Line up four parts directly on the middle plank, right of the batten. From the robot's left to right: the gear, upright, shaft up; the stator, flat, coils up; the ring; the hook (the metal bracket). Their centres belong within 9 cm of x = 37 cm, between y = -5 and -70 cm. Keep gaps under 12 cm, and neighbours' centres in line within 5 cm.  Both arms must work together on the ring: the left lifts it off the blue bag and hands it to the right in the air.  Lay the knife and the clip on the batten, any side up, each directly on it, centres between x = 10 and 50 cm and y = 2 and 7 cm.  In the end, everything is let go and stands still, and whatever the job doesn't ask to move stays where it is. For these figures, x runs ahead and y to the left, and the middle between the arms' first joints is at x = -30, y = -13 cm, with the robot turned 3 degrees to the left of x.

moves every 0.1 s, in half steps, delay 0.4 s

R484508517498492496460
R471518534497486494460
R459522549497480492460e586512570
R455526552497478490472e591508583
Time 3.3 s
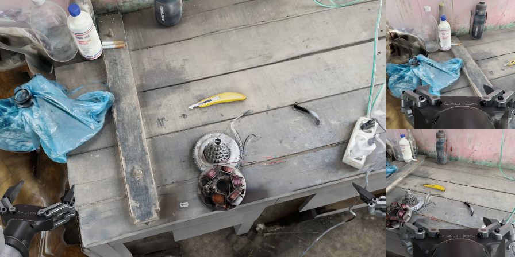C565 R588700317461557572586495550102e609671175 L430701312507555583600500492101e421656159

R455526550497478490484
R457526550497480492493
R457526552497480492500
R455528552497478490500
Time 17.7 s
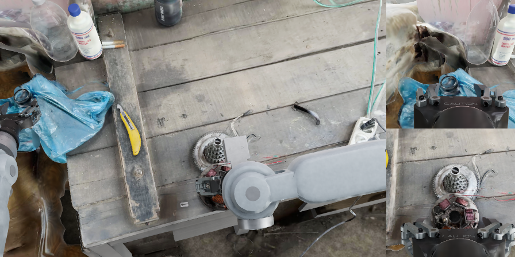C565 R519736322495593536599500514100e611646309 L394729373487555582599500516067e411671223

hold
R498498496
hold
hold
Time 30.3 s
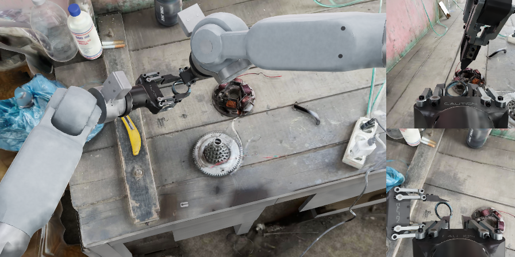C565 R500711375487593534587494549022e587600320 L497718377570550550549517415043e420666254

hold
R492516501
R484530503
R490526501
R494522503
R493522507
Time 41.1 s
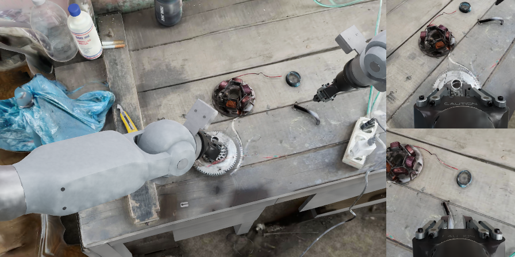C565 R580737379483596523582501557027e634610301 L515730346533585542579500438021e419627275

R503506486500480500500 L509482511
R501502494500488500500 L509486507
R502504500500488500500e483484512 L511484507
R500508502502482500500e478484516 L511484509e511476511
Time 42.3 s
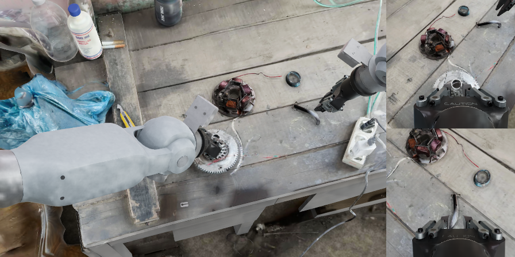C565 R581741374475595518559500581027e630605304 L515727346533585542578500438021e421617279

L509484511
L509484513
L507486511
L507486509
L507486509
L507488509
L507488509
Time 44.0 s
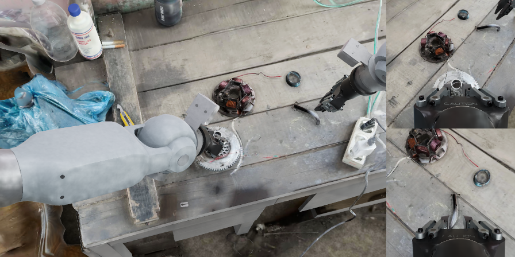C565 R581741374475595518559500581027e629605304 L516725347534584543578500438021e421617279

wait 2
R500518502500504500500 L488500519
R498538502500508500500 L474502538
R496544504 L458502560
R493538505 L450502570
R493530509 L454504562
R495526508 L454504562
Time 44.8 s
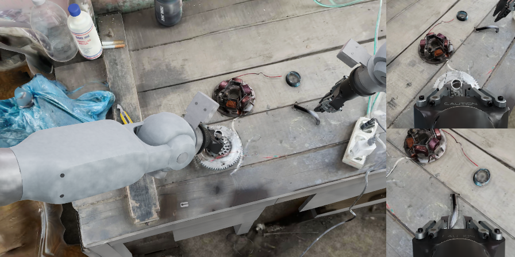C565 R581743374475595518561501579027e629606305 L516725349535584542578499437021e421616279

R495520508 L452506564e515488513
R495518508 L450504566e519488514
R497510508502500500473 L448502570
R499502506502500500473 L450502570
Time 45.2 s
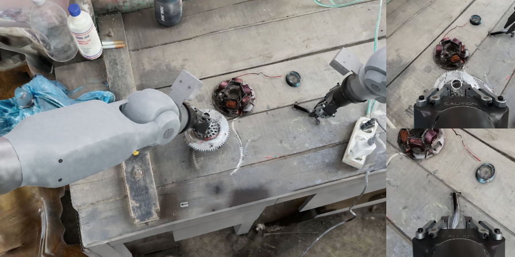C565 R580750374476595518562501579027e626610307 L510724359535583543578500437021e422616279

R500498504502500500483 L450504568
R500498504502500500491 L446512565
R500498504502500500491 L446520563
R498498502500500500491 L453520556
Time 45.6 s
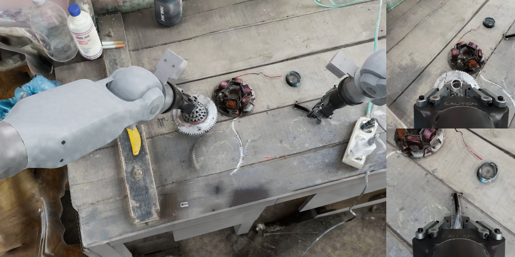C565 R579754375476595518562501579014e624613309 L501725373535583543577500437021e425614282

L462526543
L471536532
R498478502 L481538514
R498458502 L485530507
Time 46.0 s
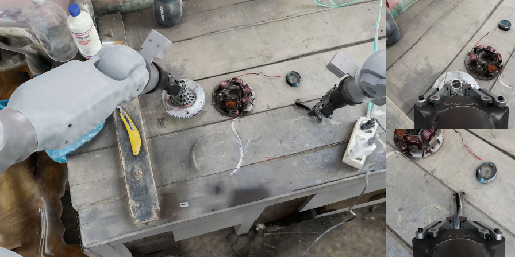C565 R579754375476595519562500579009e624613309 L495726383535583542577500436021e429616285

R498464504 L489514505
R498470500 L494510503
R500472496 L494510501
R500468500 L492512501
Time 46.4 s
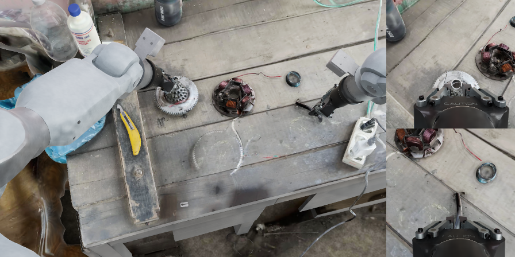C565 R579751375476595518562500578009e624612308 L490732389534584543578500437021e433621287

R498474500 L492510501
R500480500 L492508501
R500484500 L492508501
R500486498 L492508501
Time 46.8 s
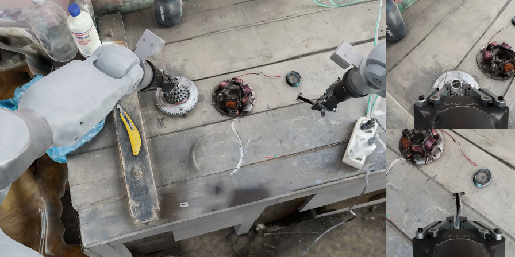C565 R579746375476595519562500578009e626608307 L490734390535583543578500437021e434622287

R498488498 L492508501
R500488498 L494506501
R500488500 L494506499
R500490500 L492506499
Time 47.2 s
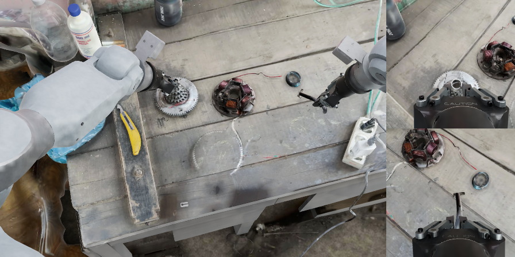C565 R579741376476595519562500578009e628605306 L490735390535583543578500437021e434623288

R500494500 L492506499500498502527
Re496490502 L492506499498498502527
Re494490501 L492508497498498502523
L489520487496498502508
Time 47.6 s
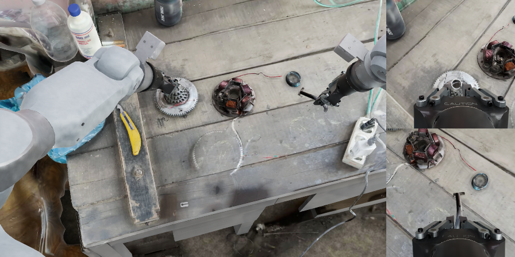C565 R579739376476595519562500578009e628604305 L490735390535583543578500437021e435623288

L489522485
L489522485
L489522485
L489522485
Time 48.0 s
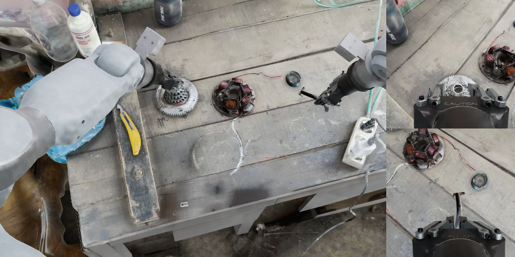C565 R579739376476595518562500578009e628603305 L491733392534583545578501437046e435622288

L489522485
L489522485
L489522485
L489518489
L493510493
L494504497
L496504498
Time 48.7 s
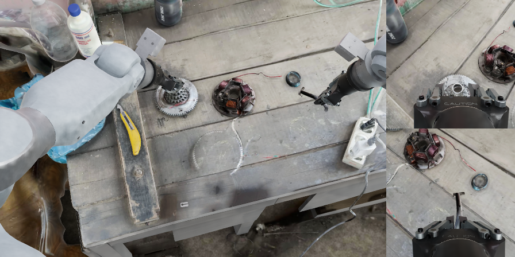C565 R579739376476595519562500579009e628603305 L490734391534583544578501438047e435623288

L496504498
L496504498
L496504498
L496504498
L496504498
L498504498
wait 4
R507500515500502500492 L489480489498506504500
R515500532500504500492 L480456476495512508500
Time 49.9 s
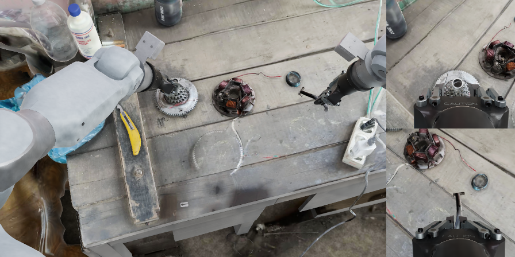C565 R579739376476595519562500579009e627603305 L490735390534584543578501438047e434622288

R522500544502506500492 L486454459495518512474
R524500546502508500492 L500476436493522513474
R522500542500506498492 L507492424491522513481
R522500544500506498492 L510500429493518511495
R524500548502506500492 L514510429493518511500
R528502549500508500492 L517518421493518511500
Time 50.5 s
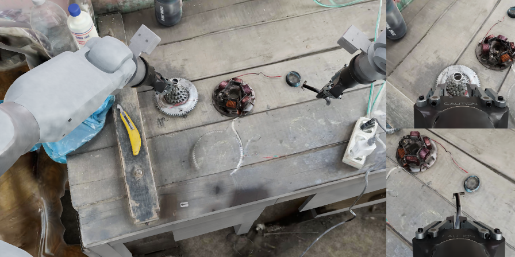C565 R581738381476595519564501577009e626604307 L486729384532587538573503431033e431615286

R521502534500506498492 L513508449495512508500
R519502536502506498492 L511510447495512508500e510470503
R522504540500506500492 L510512439495516510500e514464505
R526506549500506500492 L517516425493520511500
